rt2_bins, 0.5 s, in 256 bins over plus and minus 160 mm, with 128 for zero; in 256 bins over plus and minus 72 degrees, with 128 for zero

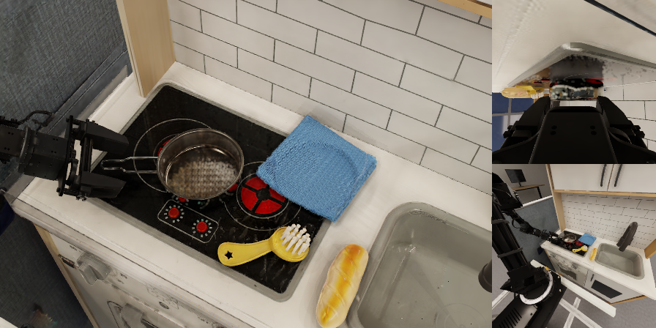R 265 151 41, 50 -72 -48, 82 57 0, 50. Camera 15 -166 598, 48 29 -83, 51 -86 0

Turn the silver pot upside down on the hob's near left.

0 132 126 124 128 128 127 28
